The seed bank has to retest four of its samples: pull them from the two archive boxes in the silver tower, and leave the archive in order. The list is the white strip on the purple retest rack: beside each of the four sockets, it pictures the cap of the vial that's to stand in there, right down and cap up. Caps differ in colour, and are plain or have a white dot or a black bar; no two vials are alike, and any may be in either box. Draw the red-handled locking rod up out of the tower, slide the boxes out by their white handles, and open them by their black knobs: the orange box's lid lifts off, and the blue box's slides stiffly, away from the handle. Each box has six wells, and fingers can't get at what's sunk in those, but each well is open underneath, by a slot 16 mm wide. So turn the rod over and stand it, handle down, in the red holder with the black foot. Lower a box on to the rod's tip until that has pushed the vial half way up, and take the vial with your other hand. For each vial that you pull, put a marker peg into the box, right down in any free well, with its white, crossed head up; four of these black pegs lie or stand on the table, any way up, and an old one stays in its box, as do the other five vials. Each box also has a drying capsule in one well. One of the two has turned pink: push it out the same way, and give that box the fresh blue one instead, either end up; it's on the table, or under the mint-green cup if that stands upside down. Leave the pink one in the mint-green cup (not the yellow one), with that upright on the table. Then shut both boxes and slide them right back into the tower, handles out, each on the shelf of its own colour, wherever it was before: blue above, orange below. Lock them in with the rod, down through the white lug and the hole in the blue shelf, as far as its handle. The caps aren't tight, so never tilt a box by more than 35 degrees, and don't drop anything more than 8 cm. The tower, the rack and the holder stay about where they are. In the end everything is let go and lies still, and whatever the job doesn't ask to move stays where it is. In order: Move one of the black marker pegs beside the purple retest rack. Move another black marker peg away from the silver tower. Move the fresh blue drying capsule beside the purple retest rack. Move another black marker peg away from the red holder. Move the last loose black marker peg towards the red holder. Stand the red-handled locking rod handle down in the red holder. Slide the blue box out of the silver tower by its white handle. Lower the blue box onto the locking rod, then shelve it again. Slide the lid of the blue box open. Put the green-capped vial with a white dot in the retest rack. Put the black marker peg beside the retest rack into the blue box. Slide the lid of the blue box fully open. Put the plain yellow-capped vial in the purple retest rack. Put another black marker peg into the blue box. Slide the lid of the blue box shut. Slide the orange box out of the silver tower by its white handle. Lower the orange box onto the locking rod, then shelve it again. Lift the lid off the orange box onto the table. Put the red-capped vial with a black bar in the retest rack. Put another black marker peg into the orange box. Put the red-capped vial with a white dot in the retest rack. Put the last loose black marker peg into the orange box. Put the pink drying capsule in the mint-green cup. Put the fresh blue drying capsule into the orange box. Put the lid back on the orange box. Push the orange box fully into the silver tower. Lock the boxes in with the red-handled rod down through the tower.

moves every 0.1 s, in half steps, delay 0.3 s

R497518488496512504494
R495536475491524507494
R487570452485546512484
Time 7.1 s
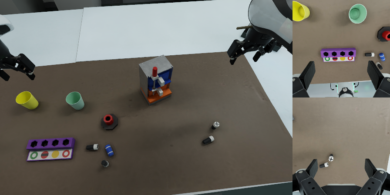C559 R591621358506600498599495510088e599564242 L386618335500600497600500502088e398564220

R481596433478562520490
R477612421475574523480
R478618413473578523489
R478616411475580523480
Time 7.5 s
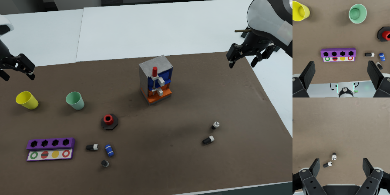C559 R590629354501600490600498493073e600564242 L386618335500600497600500502088e398564220

R476614409477582524490
R476610407477584524484
R475608405477584524493
R475608405477584524493
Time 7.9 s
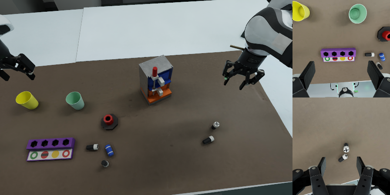C559 R588648343485596477589504455052e601563241 L386618335500600497600500502088e398564220

R474608407477584522500
R476604413480578520500
R479600421482572518500
R482582444490550513500
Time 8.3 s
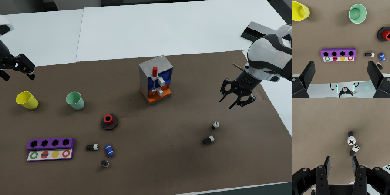C559 R585666331464590474563503422045e603562237 L386618335500600497600500502088e398564220

R488566466497532508500
R490534485502518504500
R490512497502510502500
R492498503504506502500
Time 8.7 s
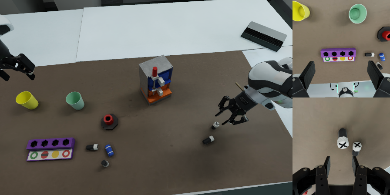C559 R583682321452585478539498408045e604562235 L386618335500600497600500502088e398564220

R491494505504506502500
R491494505504506502500
R491494505504506502500
R492494503
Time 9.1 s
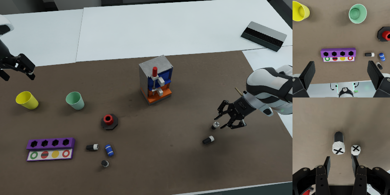C559 R583684320452585479537498407045e604562235 L386618335500600497600500502088e398564220

R494496499
R496496498
R496496496
R498496496
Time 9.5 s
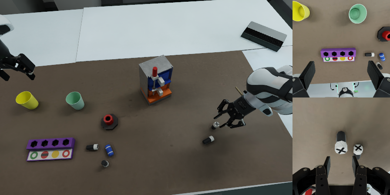C559 R582684321450585481535500406045e604562235 L386618335500600497600500502088e398564220

hold
hold
hold
hold
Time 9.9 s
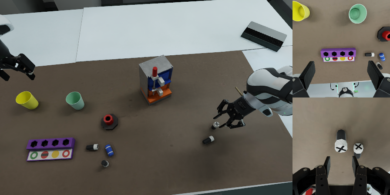C559 R582683321450585481535500406045e604562233 L386618335500600497600500502088e398564220

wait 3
R500520502
R502538502
R502554504
R502564504
R501554506
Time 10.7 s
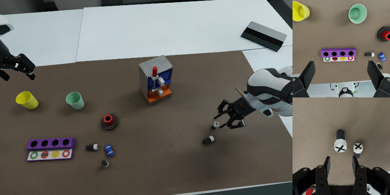C559 R582684321450585482534500406045e604562233 L386618335500600497600500502088e398564220

R501540508
R499526510
R499516510
R499510512
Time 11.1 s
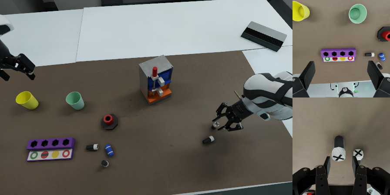C559 R582690320451585482533499406045e604562236 L386618335500600497600500502088e398564220

R499506512
R499502510
R499500506
R498498502498500500460
